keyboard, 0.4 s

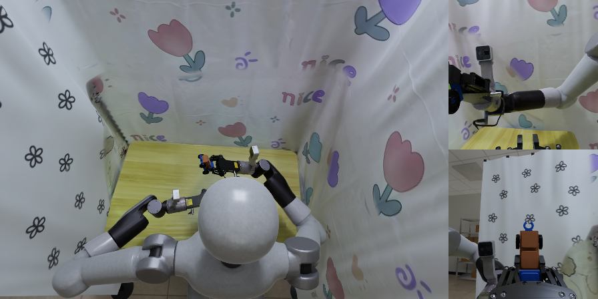R -47 861 440, -85 -50 -16, -18 0 98, 30. L -13 979 346, 98 -2 19, 19 7 -98, 17. Camera 1265, 1 86 51, 100 -1 0

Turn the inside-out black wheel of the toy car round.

R> x11 L> a66 r28 w4 i33 q2 j1 x2
